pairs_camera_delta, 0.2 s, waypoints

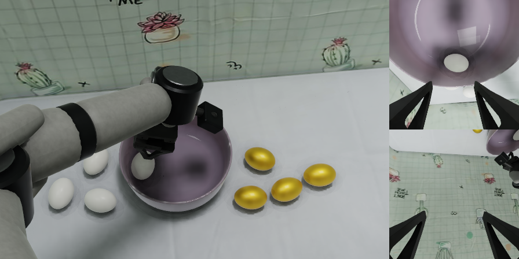R 274 -25 547, -18 -34 92, -98 16 -14, 89. L -80 17 863, -24 53 81, 0 83 -55, 65. Camera 848, 0 -54 -84

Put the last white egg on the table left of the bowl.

R: grip=-1 | L: position x=+0 y=+15 z=+26 rotation rx=-5.9 ry=+2.2 rz=+4.5 grip=+1
